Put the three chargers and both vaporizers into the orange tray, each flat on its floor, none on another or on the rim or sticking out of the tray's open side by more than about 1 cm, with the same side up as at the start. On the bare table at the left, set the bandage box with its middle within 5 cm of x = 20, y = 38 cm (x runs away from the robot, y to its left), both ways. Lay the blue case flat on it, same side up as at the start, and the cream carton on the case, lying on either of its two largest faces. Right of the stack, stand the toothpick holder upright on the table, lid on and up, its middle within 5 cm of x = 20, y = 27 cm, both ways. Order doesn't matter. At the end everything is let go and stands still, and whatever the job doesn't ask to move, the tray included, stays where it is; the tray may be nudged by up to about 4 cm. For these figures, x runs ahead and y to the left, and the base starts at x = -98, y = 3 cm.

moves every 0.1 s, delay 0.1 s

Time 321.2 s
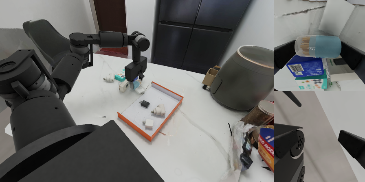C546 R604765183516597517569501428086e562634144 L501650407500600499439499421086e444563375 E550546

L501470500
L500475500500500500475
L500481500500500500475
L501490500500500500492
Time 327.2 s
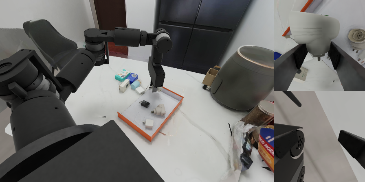C546 R604765183516597517569501428086e562634144 L526638385500600500515500401041e460558372 E550546

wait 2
L500506500
L500512500
L500514500
L500513500
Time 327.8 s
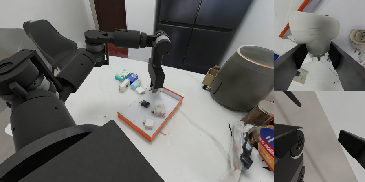C546 R604765183516597517569501428086e562634144 L526641385500600500516500401041e460559372 E550546

L500513500
L500514500
L500514500
L500513500
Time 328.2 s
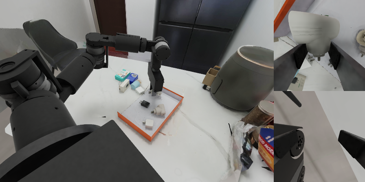C546 R604765183516597517569501428086e562634144 L526647385500600500516500401041e461562372 E550546

L500510500
L500506500
L500503500500500500517
L500501500500500500517
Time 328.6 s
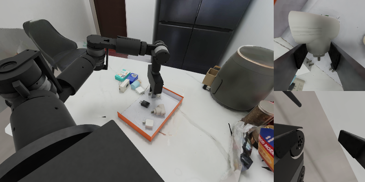C546 R604765183516597517569501428086e562634144 L526651385500600500516500401041e461564372 E550546

L500500500500500500505
hold
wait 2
L500478500
L500455500
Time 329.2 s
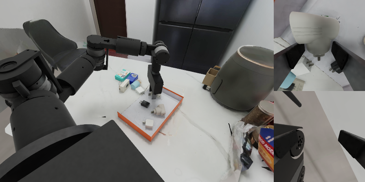C546 R604765183516597517569501428086e562634144 L526650385500600500516500401057e461563372 E550546

L501455501500500500515
L500463501500500500516
L501480500
L501495500
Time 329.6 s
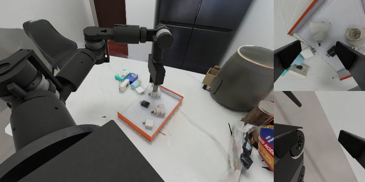C546 R604765183516597517569501428086e562634144 L526634385500600500516500401072e460556372 E550546

hold
hold
L490503515499493500500e492502502
L462511552498475499500e475506507
L425520586499456499500e457509509
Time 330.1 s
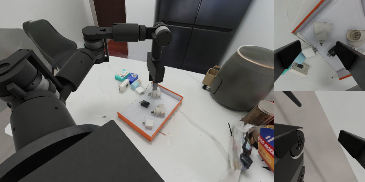C546 R604765183516597517569501428086e562634144 L522634391500600499526499403072e457556372 E550546

L394524597500448500500e448511507
L389521580501453501500e453510503
L419513546501469501500e470506500
L467505516500488501500e488502500
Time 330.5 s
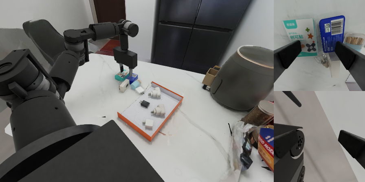C546 R604765183516597517569501428086e562634144 L480643426500600500581500442072e439560375 E550546

L495501503
hold
hold
hold
